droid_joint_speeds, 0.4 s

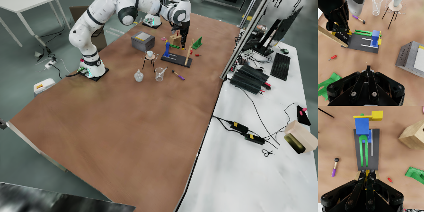R joints 28 49 28 -71 -33 122 -125, 554 34 155, 17 2 -99, -13 99 0, 7. L joints -18 -4 -25 -145 -29 156 56, 388 172 193, 11 -33 -94, -95 -31 0, 0. Camera 860 -1147 876, -22 54 -81, 89 46 7

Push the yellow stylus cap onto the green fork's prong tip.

[0.00, -0.01, -0.01, -0.01, 0.01, 0.00, 0.00, 1.00, 0.00, 0.00, 0.00, 0.00, 0.00, 0.00, 0.00, 1.00]
